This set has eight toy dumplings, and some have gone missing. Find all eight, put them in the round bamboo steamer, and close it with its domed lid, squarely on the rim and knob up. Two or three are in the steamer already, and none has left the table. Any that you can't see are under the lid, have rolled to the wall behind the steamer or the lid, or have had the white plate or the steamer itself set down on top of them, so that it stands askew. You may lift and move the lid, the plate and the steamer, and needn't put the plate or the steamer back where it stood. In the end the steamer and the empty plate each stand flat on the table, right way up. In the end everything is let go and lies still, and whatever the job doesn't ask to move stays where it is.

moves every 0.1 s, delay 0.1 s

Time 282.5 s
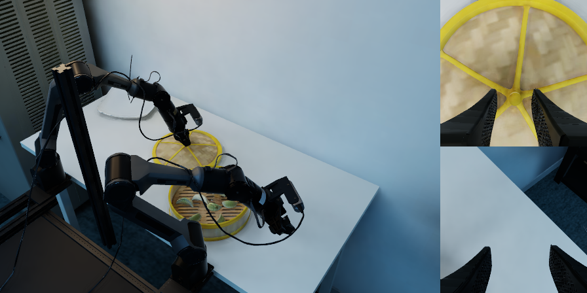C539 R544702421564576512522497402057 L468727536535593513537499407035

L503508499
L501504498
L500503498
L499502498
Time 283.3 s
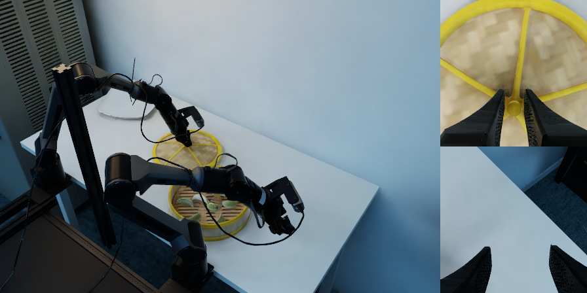C539 R544702421564576512522497402057 L470729536536592513537499407018

L498502498500500501484
L498502499500500501484
L498502499500500501485
L498497499
L498493499
L498483499
L498473499
L498466499
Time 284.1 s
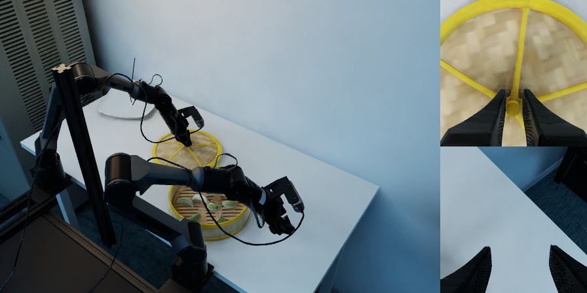C539 R544702421564576512522497402057 L469729536535593513537499407016

L501462501
L505468503501500497490
L505475503501500497490
L505481503502500497490
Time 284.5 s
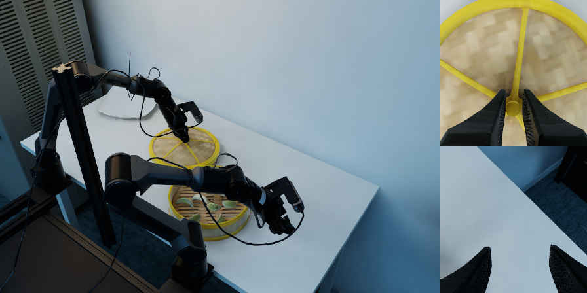C539 R544702421564576512522497402057 L468723535533594511536498407016

L505483502502500497490
L505483503502500497490
L505483503502500497490
L504486503501500497490
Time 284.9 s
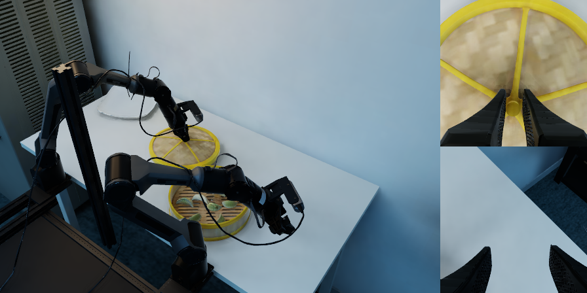C539 R544702421564576512522497402057 L468722535533594511536498407016

L503491502
L501496500
hold
hold
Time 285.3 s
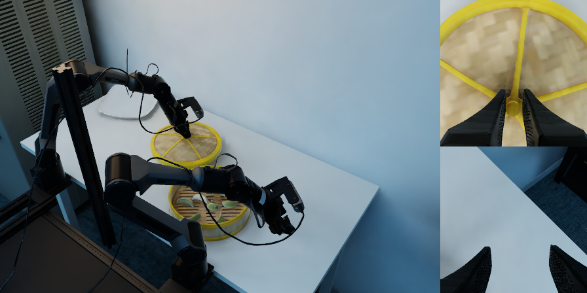C539 R544702421564576512522497402057 L469719536535593512536499407016

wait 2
L500491500500501500490
L499481500500503500490
L500463496500507500490
L501450493500509500490
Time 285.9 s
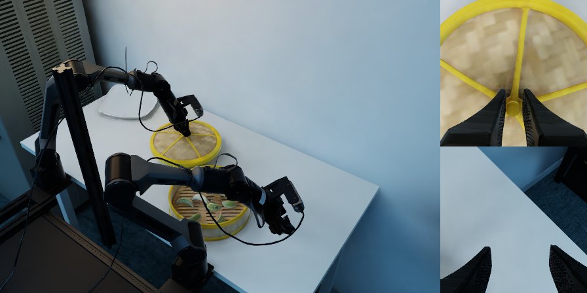C539 R544702421564576512522497402057 L469715535535593512534499406016

L506450477500511500490
L510456464499511500490
L515475448499512500490
L518490438499513501490
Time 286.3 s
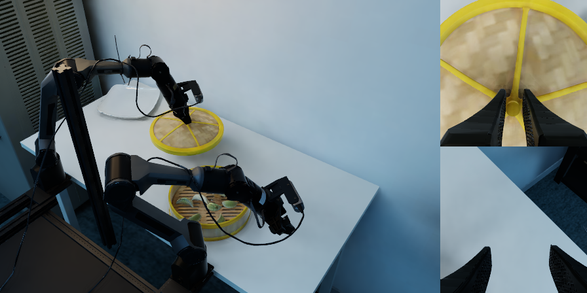C539 R544702421564576512522497402057 L472699529537592508523500403016

L519502435499512501490
L520507436499511501490
L521512437499511501490
L522515438500511502490
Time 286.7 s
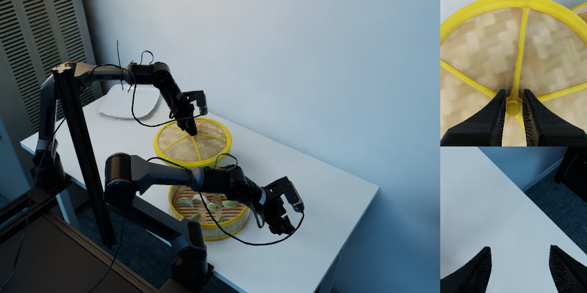C539 R544702421564576512522497402057 L479696508539592502508499400016

L522514437500511501490
L522514437500511501490
L521516438500511501490
L520518439500511502490
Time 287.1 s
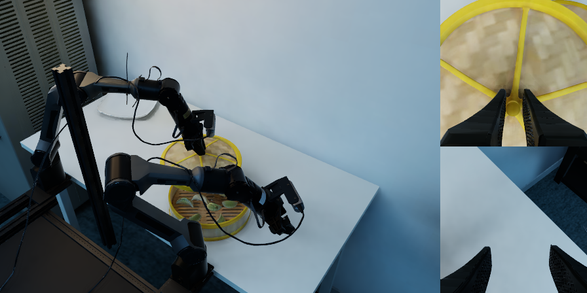C539 R544702421564576512522497402057 L486699487539592496494499400016

L516523449500509502490
L513528460500508502490
L508528476500504501490
L506526488
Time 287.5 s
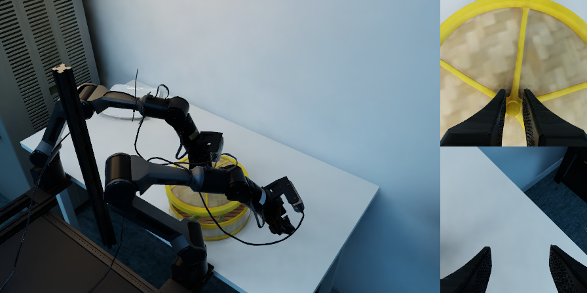C539 R544702421564576512522497402057 L491705471537593492483499402016

L505517496
L504512498
L503509499
L502508500
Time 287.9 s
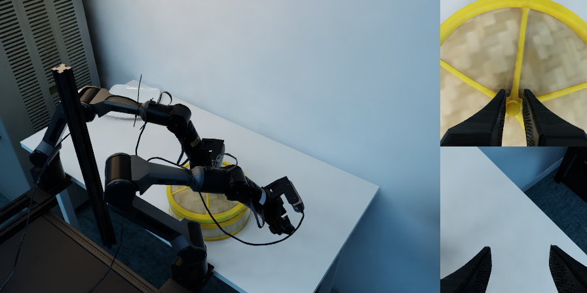C539 R544702421564576512522497402057 L492709468537593492481499402016

L502508500
L502508500
L501507499
L500505500
